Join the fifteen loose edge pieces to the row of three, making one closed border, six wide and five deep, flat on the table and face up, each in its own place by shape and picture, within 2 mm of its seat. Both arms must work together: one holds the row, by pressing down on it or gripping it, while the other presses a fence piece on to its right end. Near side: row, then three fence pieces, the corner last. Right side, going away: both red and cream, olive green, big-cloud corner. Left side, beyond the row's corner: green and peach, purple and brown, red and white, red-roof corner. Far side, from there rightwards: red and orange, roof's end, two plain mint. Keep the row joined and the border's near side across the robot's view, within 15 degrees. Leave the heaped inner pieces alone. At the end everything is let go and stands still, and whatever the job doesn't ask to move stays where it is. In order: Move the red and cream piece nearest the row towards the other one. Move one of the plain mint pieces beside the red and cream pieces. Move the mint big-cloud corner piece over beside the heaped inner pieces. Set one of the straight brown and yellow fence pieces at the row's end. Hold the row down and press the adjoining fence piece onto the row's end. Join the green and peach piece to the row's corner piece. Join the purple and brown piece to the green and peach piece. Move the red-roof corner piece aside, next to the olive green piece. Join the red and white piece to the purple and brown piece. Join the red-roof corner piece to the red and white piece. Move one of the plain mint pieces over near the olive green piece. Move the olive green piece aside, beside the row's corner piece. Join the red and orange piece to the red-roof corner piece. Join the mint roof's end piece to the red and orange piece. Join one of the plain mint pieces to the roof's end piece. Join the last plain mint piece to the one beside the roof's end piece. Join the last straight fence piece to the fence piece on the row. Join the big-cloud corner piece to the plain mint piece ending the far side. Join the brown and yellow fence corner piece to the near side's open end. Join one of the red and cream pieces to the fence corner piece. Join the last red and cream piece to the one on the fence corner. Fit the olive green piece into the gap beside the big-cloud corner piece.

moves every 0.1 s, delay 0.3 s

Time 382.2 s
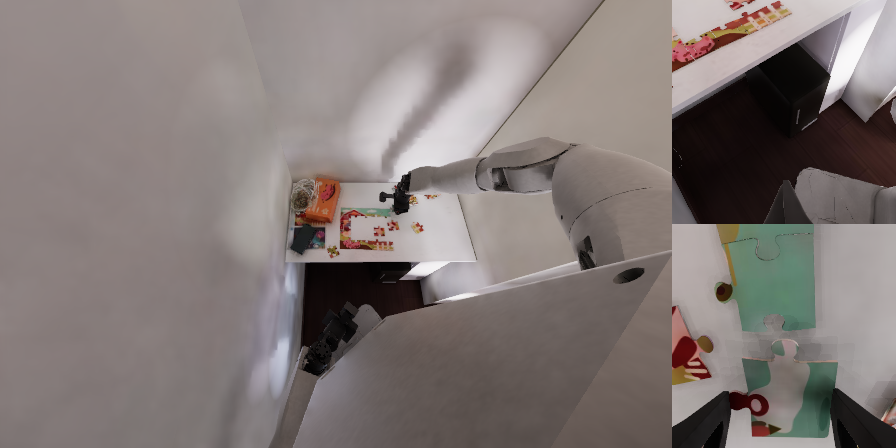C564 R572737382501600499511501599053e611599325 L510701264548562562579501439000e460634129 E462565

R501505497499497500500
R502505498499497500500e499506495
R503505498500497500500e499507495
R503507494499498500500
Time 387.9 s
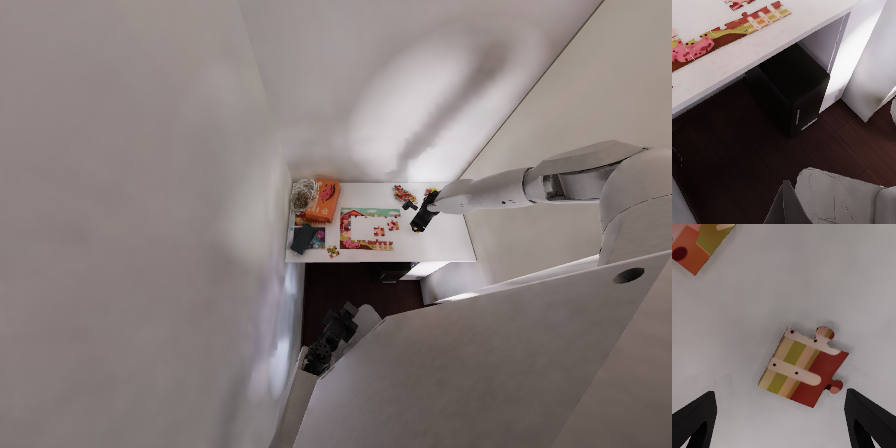C564 R595735357500600498568502573068e635590314 L510701264548562562579501439000e460634129 E462565

R501507507500510500500
R499507509500509500500
R497506507500508501500
R498505506500509500500
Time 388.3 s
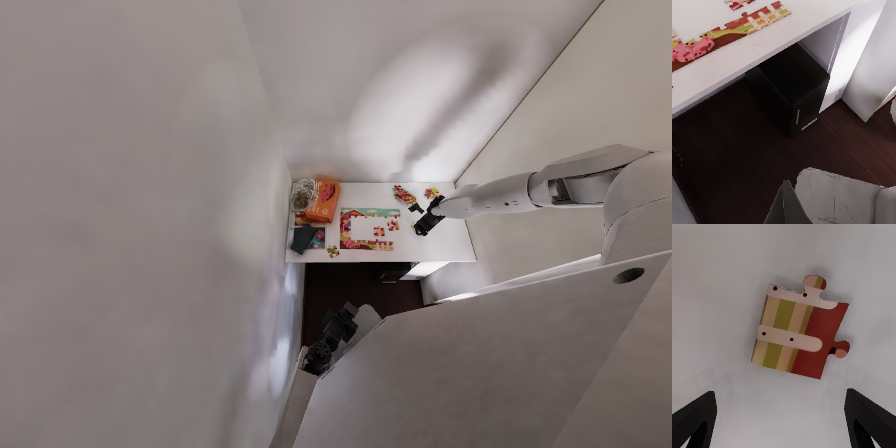C564 R599738355500600498578501562068e636591312 L510701264548562562579501439000e460634129 E462565

R499505506500510500500
R500506505500510500500
R501505503500508500500
R501503501500504500500
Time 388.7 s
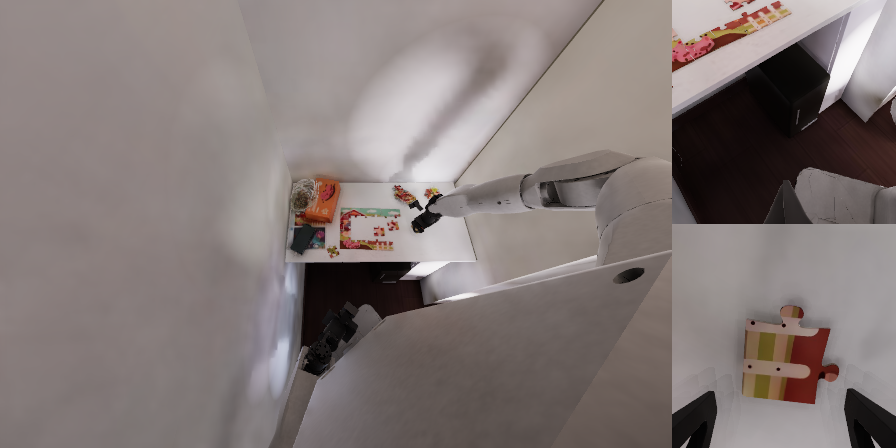C564 R597740359498600499586502552068e634594311 L510701264548562562579501439000e460634129 E462565

hold
hold
R500499502
R500499502
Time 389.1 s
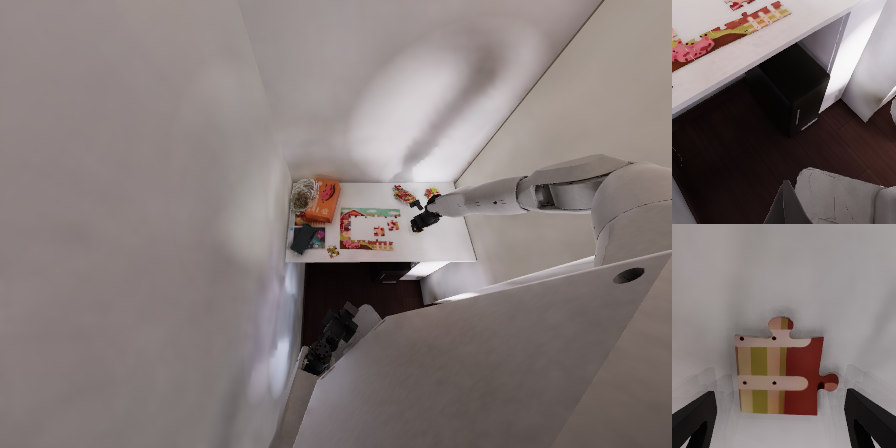C564 R598742359498600499589502546068e633596311 L510701264548562562579501439000e460634129 E462565

hold
hold
hold
R499502502
R499504503
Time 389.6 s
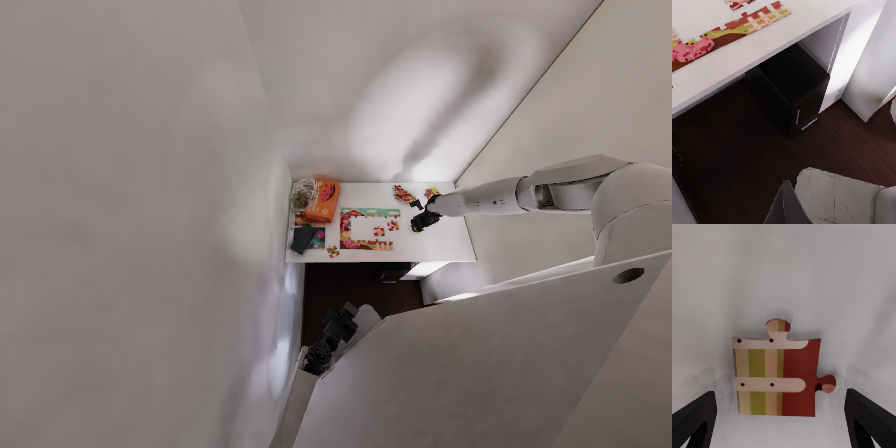C564 R598741359498600499589502546068e632597311 L510701264548562562579501439000e460634129 E462565

R499506503
R498506502
R498505502
R497501502
R498499501
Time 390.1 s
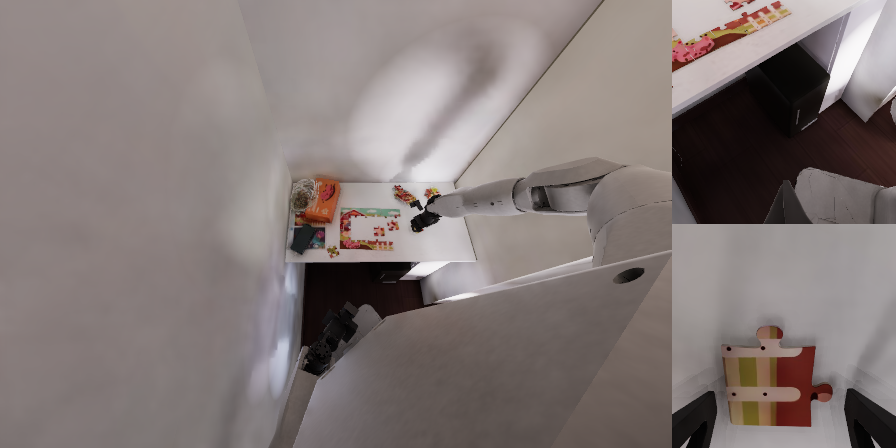C564 R598744360499600499589502545068e631598311 L510701264548562562579501439000e460634129 E462565

hold
hold
R499500500500500500495
R499500500500500500495
